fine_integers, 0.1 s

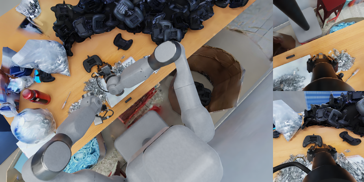R 643 -98 750, 76 -10 -64, -13 -99 0, 32. L 394 89 747, 1 1 -100, 37 93 1, 19. Camera 173 -7 1906, 15 -13 -98, -65 -76 0
64330,-9778,75018,27911,-1879,13065,3222,39396,8935,74709,5884,30807,214,1935

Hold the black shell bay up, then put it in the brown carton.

65133,-10125,75027,28720,955,13339,2154,39138,8737,74951,1496,31412,51,1628
